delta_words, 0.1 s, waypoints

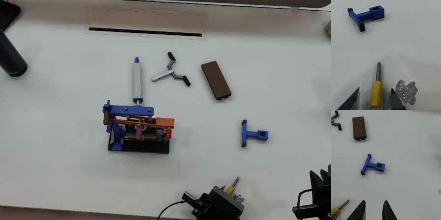R 293 554 121, -10 57 81, 99 0 12, 19. L 157 748 117, 57 35 74, 79 0 -61, 31. Camera 765, 0 91 42, 100 0 0

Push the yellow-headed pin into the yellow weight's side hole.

R down 1 tipaway 0 L right 4 down 4 away 5 tipaway 0 open 1
